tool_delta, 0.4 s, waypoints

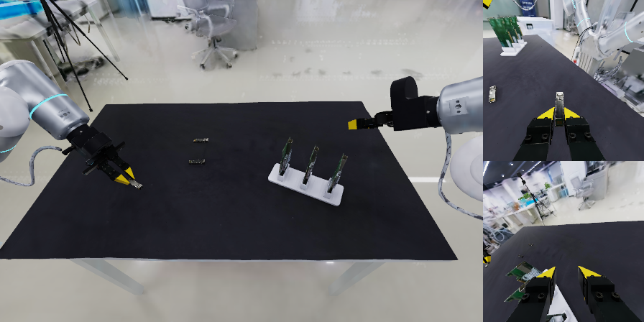R 305 396 472, -53 64 55, 85 34 42, 33. L -350 514 393, 61 71 -36, -50 -1 -86, 12. Camera 590, -2 75 66, 100 3 0

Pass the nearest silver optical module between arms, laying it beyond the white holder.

R445450442506495480498 L629457586500500502488
